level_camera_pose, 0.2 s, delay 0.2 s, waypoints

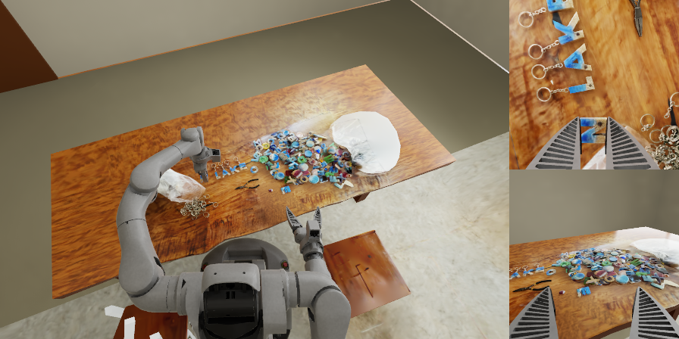R 198 1077 477, -2 37 93, 100 3 2, 119. L -251 1214 717, 0 100 1, 15 1 -99, 38. Camera 1252, 0 85 53, 100 0 0
R550769369498537593600503502119 L437804429500600501515501401038

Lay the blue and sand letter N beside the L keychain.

L437807429500600500516500401028
